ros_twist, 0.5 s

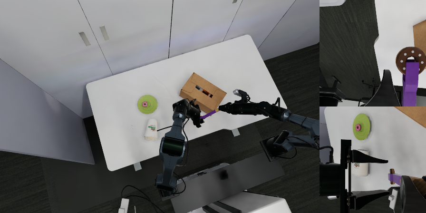R 255 -90 293, 41 58 -70, -18 -70 -69, 16. L 259 14 219, -20 -51 -83, 98 -12 -16, 54. Camera 48 321 1455, 26 -9 -96, -32 -95 0

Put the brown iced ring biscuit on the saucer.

right_twist: {linear: {x: 0.000, y: 0.000, z: 0.000}, angular: {x: 0.00, y: 0.00, z: 0.00}}
right_gripper: {position: 0.000}
left_twist: {linear: {x: -0.004, y: -0.012, z: -0.020}, angular: {x: 0.00, y: 0.00, z: 0.00}}
left_gripper: {position: 0.054}
